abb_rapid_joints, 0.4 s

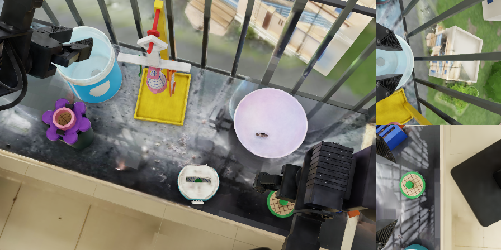R joints -18 -60 54 -138 51 4 89, 237 -173 83, 6 -2 -100, 47 88 1, 87. L joints -45 35 -31 -99 34 73 -20, 592 156 179, 48 -41 -77, -65 -76 0, 39. Camera 174 34 891, 28 -6 -96, -21 -98 0
T_ROB_R: MoveAbsJ [-18.3,-60.4,54.0,-138.4,50.6,4.2,89.5], vmax, fine, tool0;
T_ROB_R: g_MoveTo 87.2;
T_ROB_L: MoveAbsJ [-44.8,35.2,-31.1,-99.3,34.2,72.9,-19.7], vmax, fine, tool0;
T_ROB_L: g_MoveTo 39.0;

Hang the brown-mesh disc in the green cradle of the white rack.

T_ROB_R: MoveAbsJ [-18.0,-62.6,52.4,-137.3,44.4,3.3,87.5], vmax, fine, tool0;
T_ROB_R: g_MoveTo 87.5;
T_ROB_L: g_MoveTo 39.5;
